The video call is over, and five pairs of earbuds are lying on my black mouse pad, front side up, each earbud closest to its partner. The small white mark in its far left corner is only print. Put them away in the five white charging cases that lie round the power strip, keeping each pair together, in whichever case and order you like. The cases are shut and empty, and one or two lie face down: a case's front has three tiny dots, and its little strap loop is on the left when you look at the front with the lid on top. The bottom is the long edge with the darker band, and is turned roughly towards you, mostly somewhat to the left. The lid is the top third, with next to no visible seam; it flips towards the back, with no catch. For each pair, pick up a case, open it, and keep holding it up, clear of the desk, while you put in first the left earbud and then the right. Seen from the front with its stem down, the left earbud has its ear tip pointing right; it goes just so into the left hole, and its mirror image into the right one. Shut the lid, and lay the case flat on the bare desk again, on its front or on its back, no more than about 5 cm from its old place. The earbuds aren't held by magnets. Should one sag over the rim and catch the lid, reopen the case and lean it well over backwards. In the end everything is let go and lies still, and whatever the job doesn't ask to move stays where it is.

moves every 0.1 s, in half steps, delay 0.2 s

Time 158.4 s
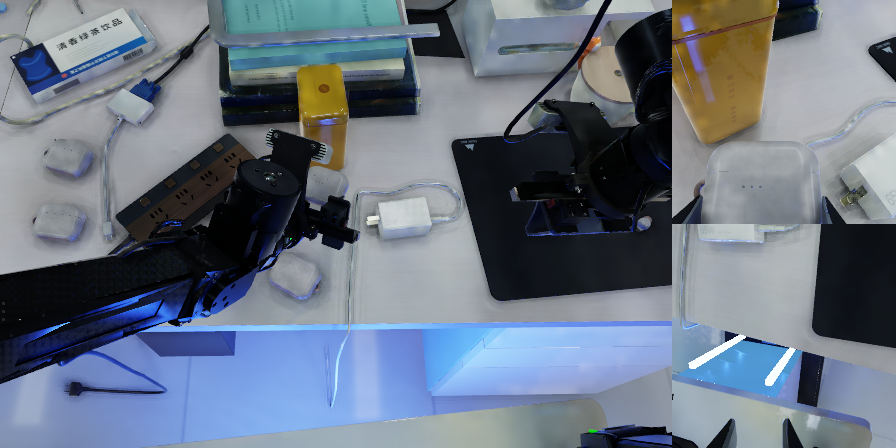C564 R555632308472596501596528506023 L496665337535563570593488465059

R509490495481564506500 L453536492494482517490
R507490495481562506500 L466536494497488512490
R507490493481564506500 L482532496499492506490
R507490493481564506500 L490524499
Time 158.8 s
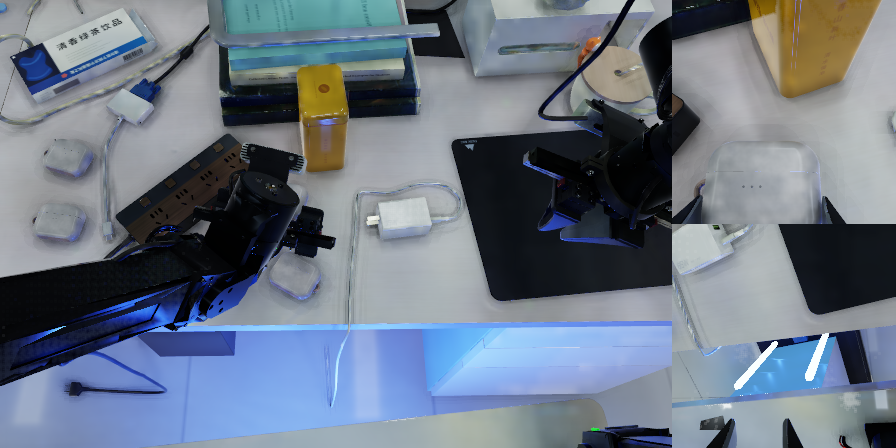C564 R557631308471596501590528465023 L486671335517569570597500477059

R507490493481564504500 L498510504
R507492493481562504500 L501506504
R507492491481562506500 L502504502
R505494491479564506500
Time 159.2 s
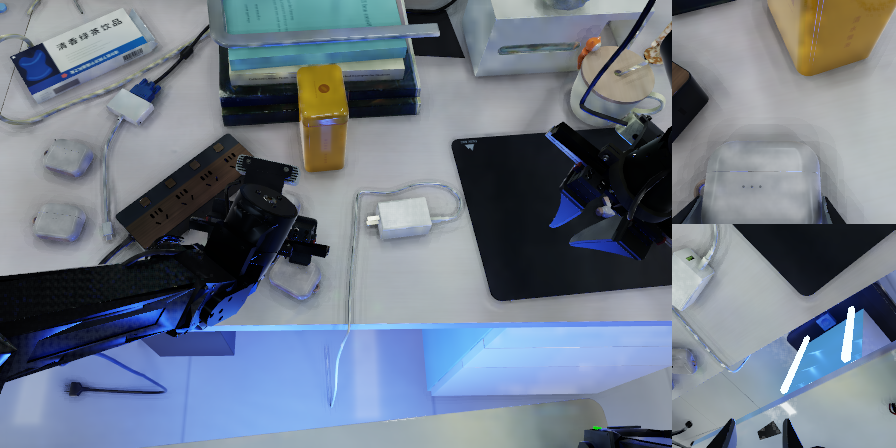C564 R559630306470595502568523431023 L485674335515569570598501478059

R503494490479564506500 L498504502500500500514
R503496488477562505500 L498504502500500500513
R502498484477562505500 L500502500500500500511
R500500482475560505500
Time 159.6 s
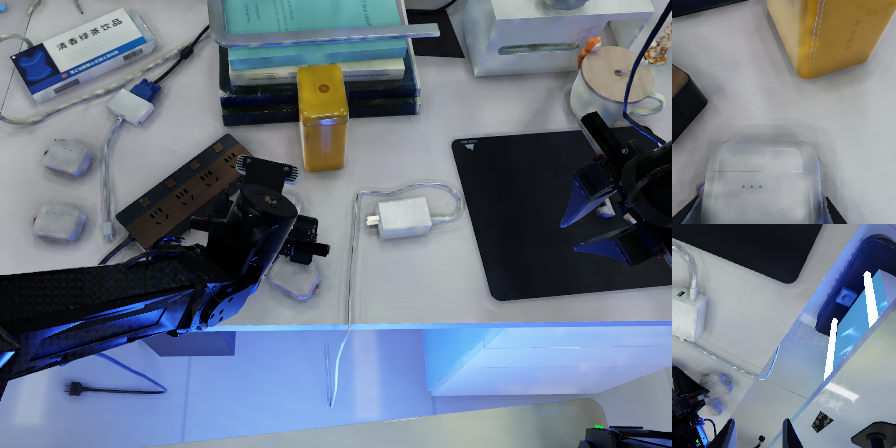C564 R560629305469595502536514408023 L485675335515569571598500479070

R496502479477548503500
R493506479480536502500
R494504485488520501500
R495502491496508501500
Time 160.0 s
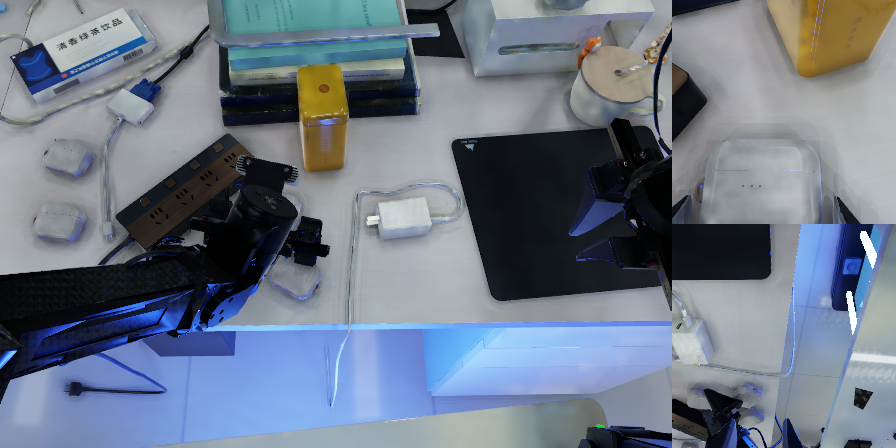C564 R560629302468595499505501400023 L485675335515569571598500479071

R499502496
hold
hold
hold
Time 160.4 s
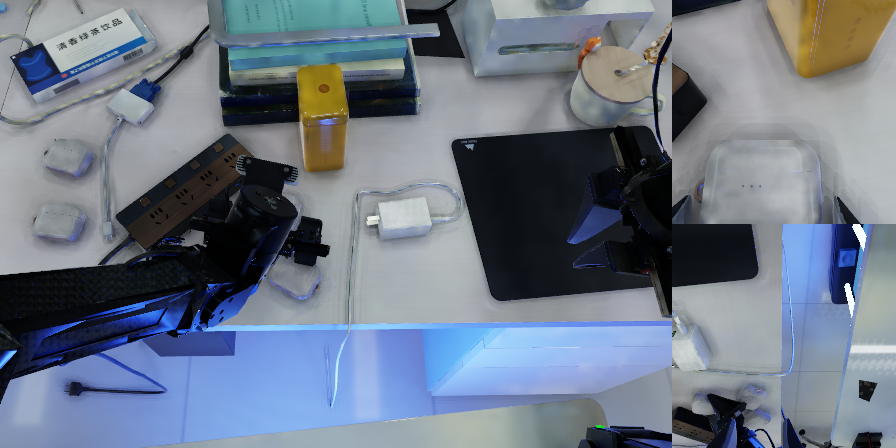C564 R560629301468595498502499400023 L485675335515569571598500479071

hold
L503482494496500501500
L505462491494502503500
L512452485487506506500
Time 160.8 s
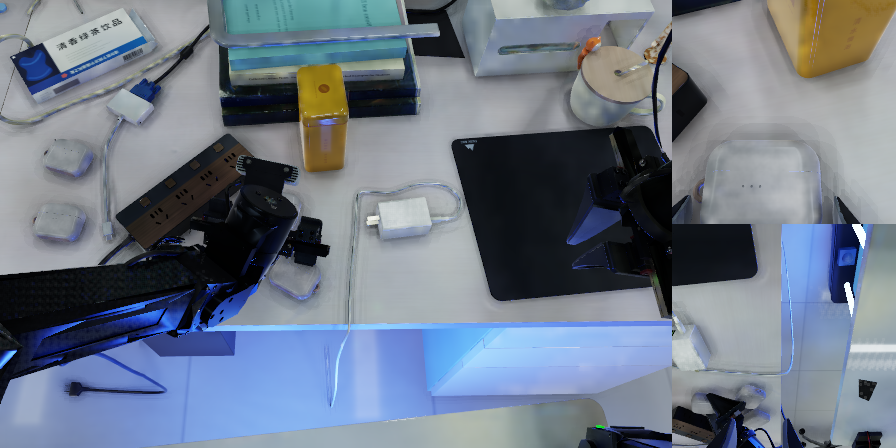C564 R560629301467594498502499400023 L484675334515570570598501479071

L519456480479510509500
L518472468470514514500
L515480462466516516500
L513486457462516515500
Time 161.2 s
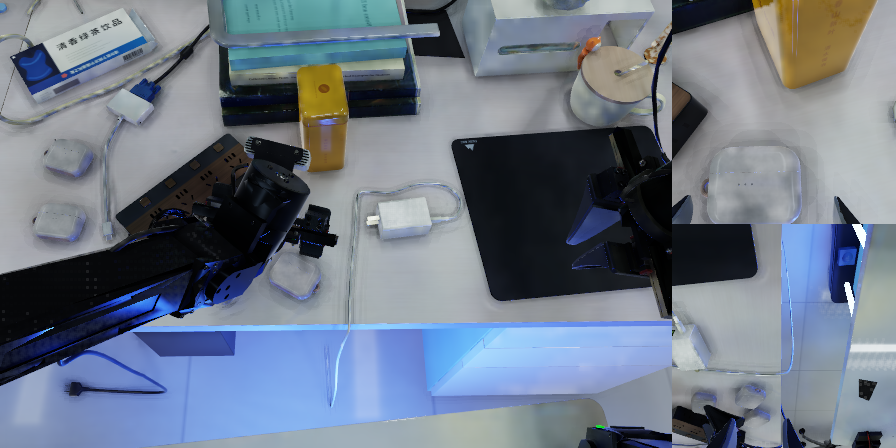C564 R560629301467594498502499400023 L488666333514577562597503474071

L512492455460516517500
L505498444457516519500
L501496440455518519500
L500494436454516516500
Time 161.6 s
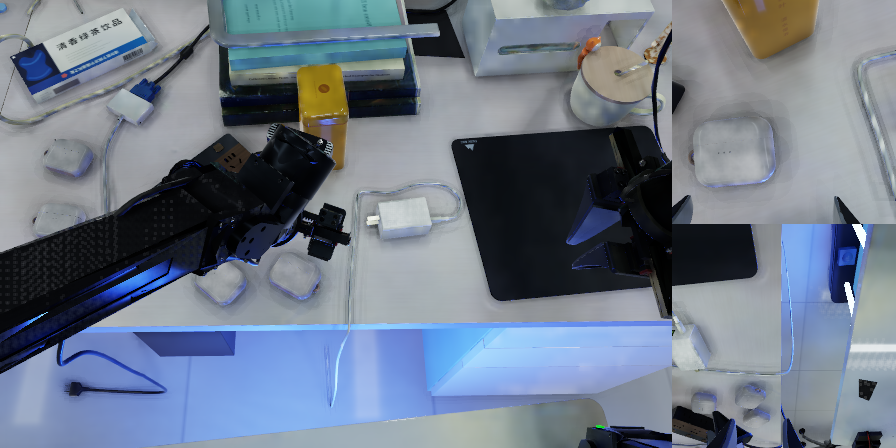C564 R560629301467594498502499400023 L491662327511590542594505465071

L496496431452516516500
L494500431452514516500
L492504433454512516500
L490514446464510512500
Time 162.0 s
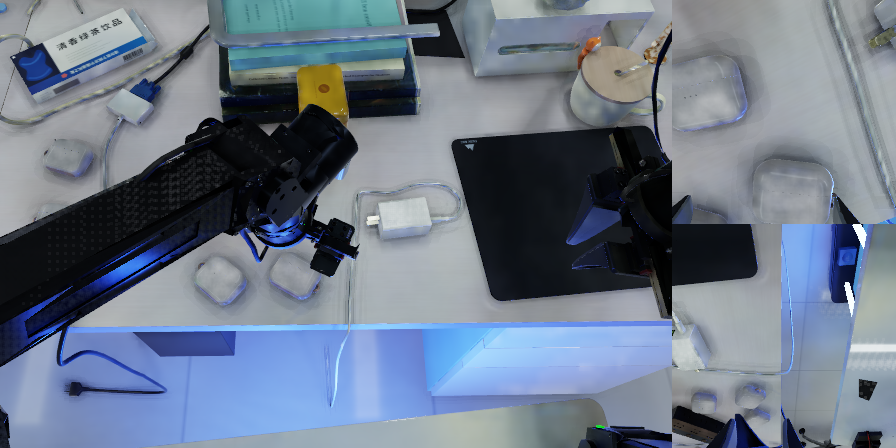C564 R560629301467594498502499400023 L491661317505599516590503456071

L491522459475508507500
L495514475487504504500
L498504486492502501500
L497500488494502501500
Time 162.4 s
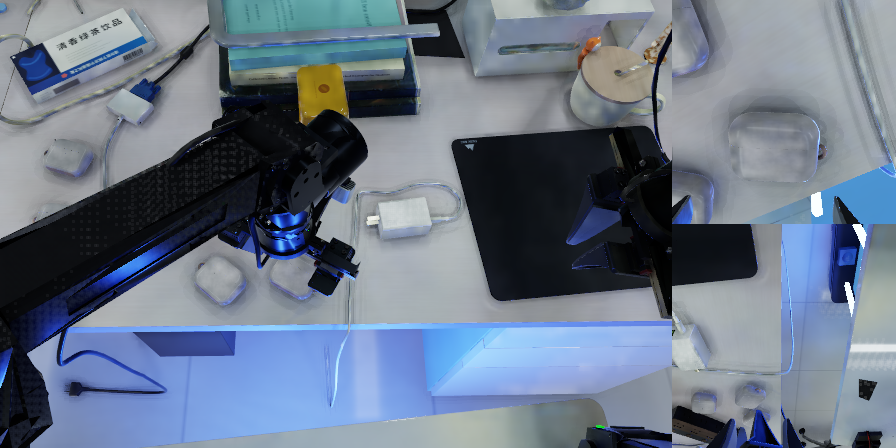C564 R560629301467594498502499400023 L490664311499600501588501452071

L497500490
L497498492
L497498492
L499498494
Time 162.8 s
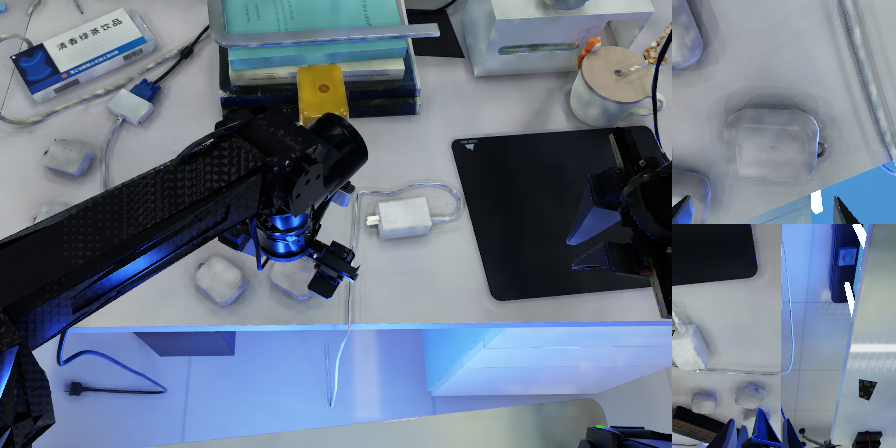C564 R560629301467594498502499400023 L490664310499600500588501452071

L499500496
hold
hold
hold
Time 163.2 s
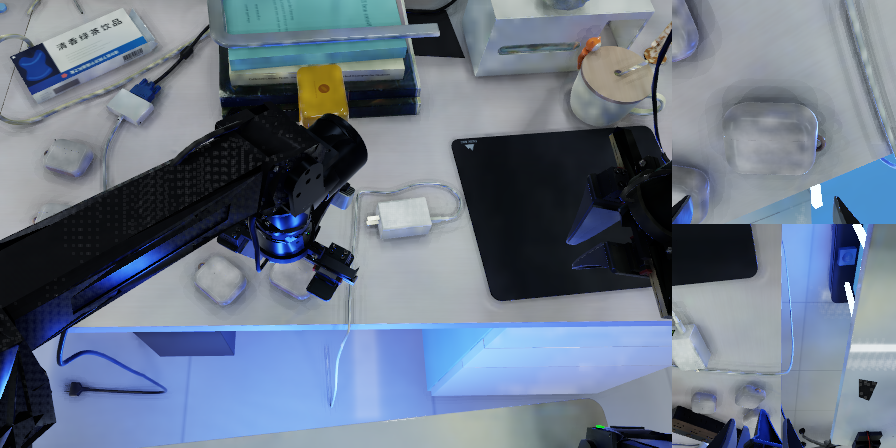C564 R560629301467594498502499400023 L490664310499600499588500452071

L502516500
L504532500
L504546500
L506552503
L506542503
L506532503
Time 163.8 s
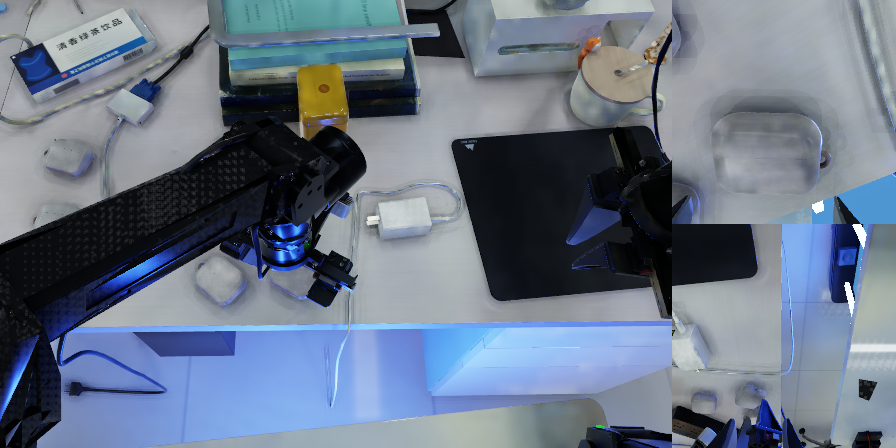C564 R560629301467594498502499400023 L490671309498600498588501452071

L504516502
L504508502
L502504500
hold
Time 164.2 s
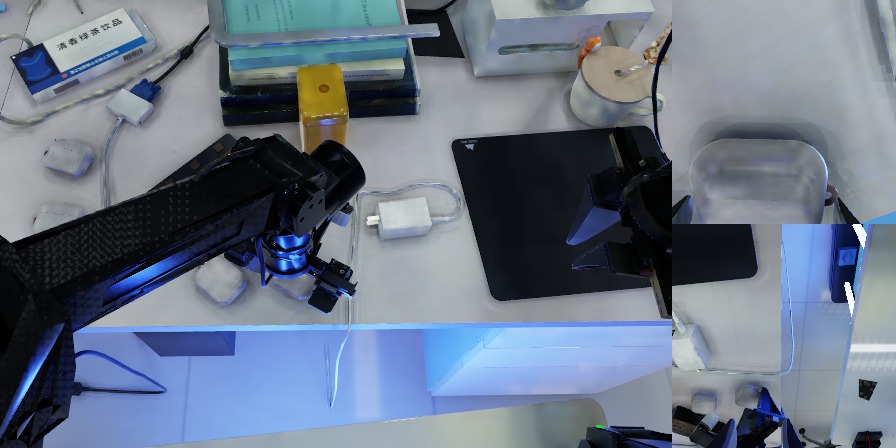C564 R560629301467594498502499400023 L490675310499600498588500452071

hold
L502502500500502500460
L502502500500502500460
L500500500500502500460
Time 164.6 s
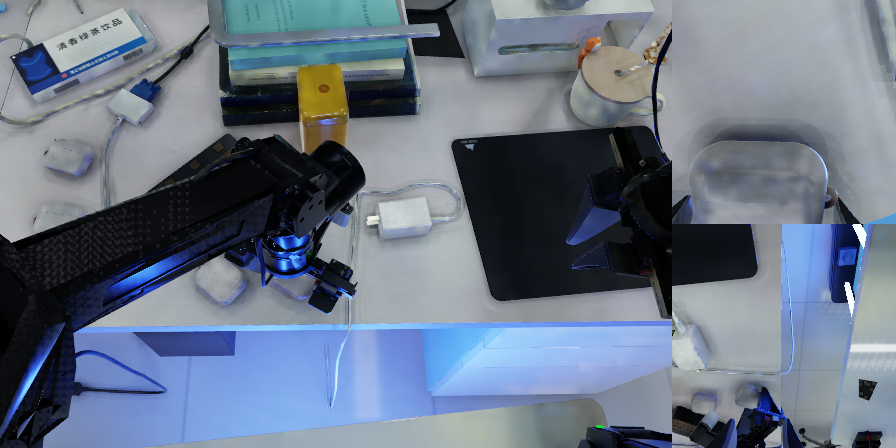C564 R560629301467594498502499400023 L490675310499600498587500451059

L502500500500500500460
L500500500500500500460
hold
hold
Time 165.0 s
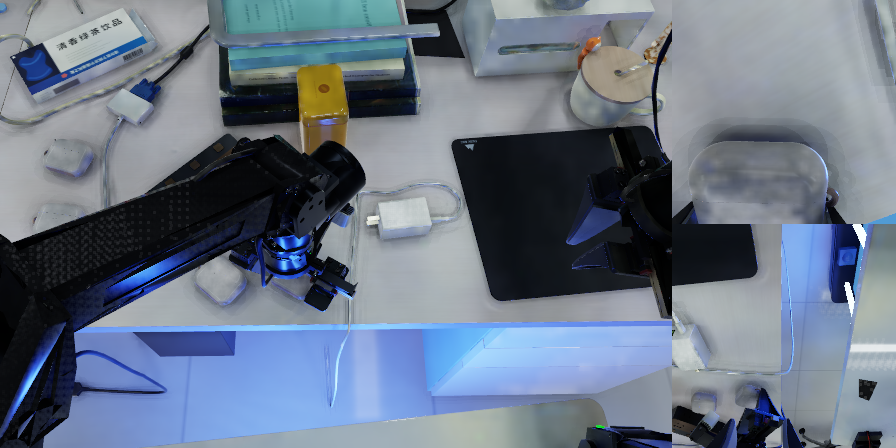C564 R560629301467594498502499400023 L490675310499600499587500451059

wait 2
L511474505502500496490
L523448509505502493490
L564436522517504474490
L597436528527504457490
L618448537531506445490
L620460537531508443490
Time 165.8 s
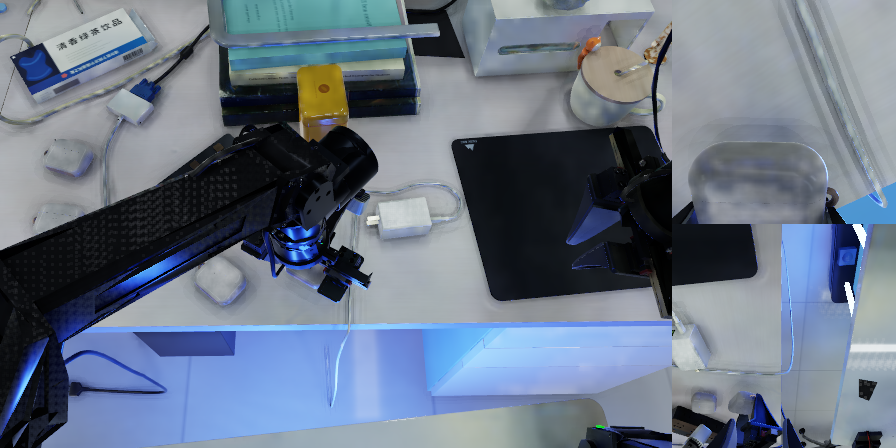C564 R560629301467594498502499400023 L501667313512599507585493448059

L609470533529508445490
L605466531529508445490
L599456528529510445490
L594452526529510447490
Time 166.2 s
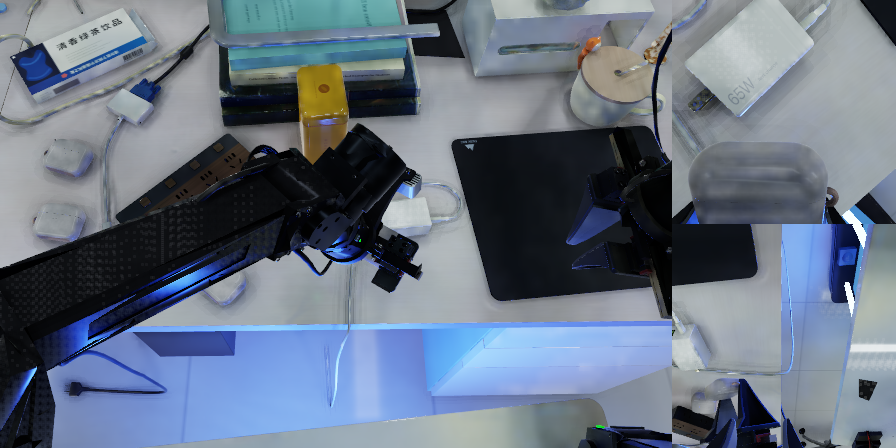C564 R560629301467594498502499400023 L521664317544588521577476441059

L584448518528512449490
L579446516528514449490
L569446509528514449490
L564446506528516451490
